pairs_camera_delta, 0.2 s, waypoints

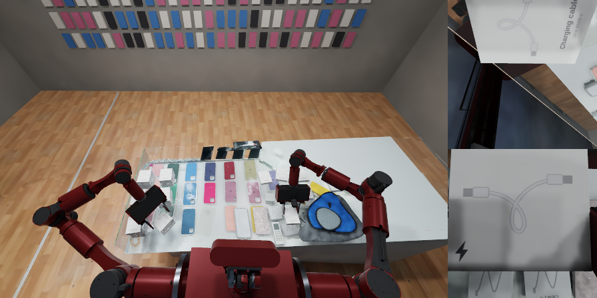R 349 326 1023, 3 94 34, -100 4 -2, 67. L -306 327 923, 31 76 57, 60 -62 51, 92. Camera 1017, -2 -65 -76

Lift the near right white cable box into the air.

R: position x=+0 y=-7 z=-9 grip=-17 | L: position x=+0 y=+0 z=+0 rotation rx=-0.1 ry=+0.0 rz=-0.1 grip=-1
